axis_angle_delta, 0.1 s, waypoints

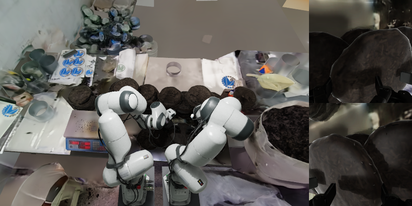R 326 -271 128, 0 47 -88, -25 -85 -46, 80. L 349 -144 126, -17 -42 -89, -11 -89 45, 77. Camera -189 16 1408, 53 -1 -85, -1 -100 0

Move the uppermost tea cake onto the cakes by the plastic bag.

right position: -0.5 2.8 -1.3; rotation: 0.75 0.39 0.53 4.7; gripper: 7.9
left position: -0.6 -3.2 -0.5; rotation: -0.91 0.39 -0.12 3.2; gripper: 7.7
